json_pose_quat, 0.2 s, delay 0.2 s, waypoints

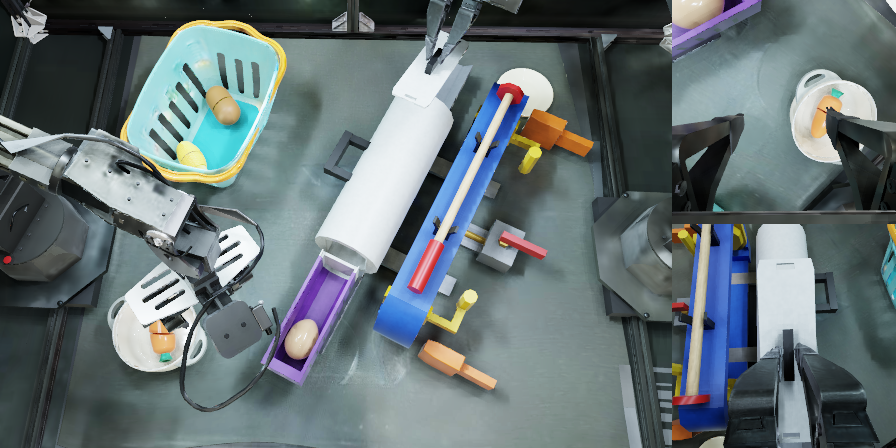R 215 -108 218, -66 33 -67, 46 89 -1, 9. L -116 185 142, -16 5 -99, -62 77 14, 63. Camera -280 9 855, 36 2 -93, 2 -100 -1
{"right": {"position": [0.215, -0.108, 0.218], "rotation": [0.394, -0.217, -0.888, -0.091], "gripper": 0.009}, "left": {"position": [-0.116, 0.185, 0.142], "rotation": [0.066, 0.332, -0.940, -0.051], "gripper": 0.063}}

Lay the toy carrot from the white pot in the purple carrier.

{"right": {"position": [0.214, -0.108, 0.218], "rotation": [0.395, -0.216, -0.888, -0.092], "gripper": 0.000}, "left": {"position": [-0.115, 0.244, 0.143], "rotation": [0.066, 0.227, -0.972, -0.013], "gripper": 0.057}}
